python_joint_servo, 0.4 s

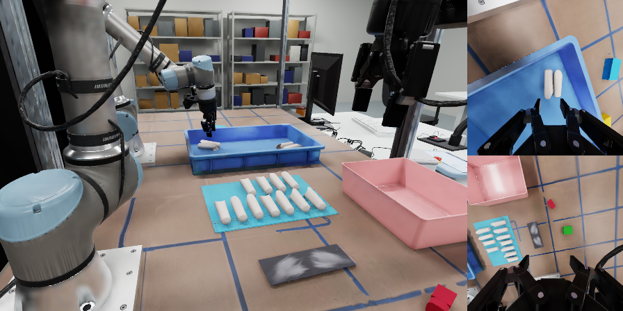R joints 65 -89 86 -83 -91 -13, 496 -461 350, -7 1 -100, -21 -98 0, 87. L joints -83 -80 -141 -39 103 -145, 368 348 96, 12 24 -96, 44 86 27, 46. Camera 213 -791 448, 20 90 -37, 98 -22 1
right.servo_j([1.137, -1.553, 1.496, -1.456, -1.583, -0.228])
right.gripper.move(0.087)
left.servo_j([-1.450, -1.395, -2.464, -0.689, 1.804, -2.533])
left.gripper.move(0.046)

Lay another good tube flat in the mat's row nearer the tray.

left.servo_j([-1.433, -1.455, -2.490, -0.600, 1.799, -2.519])
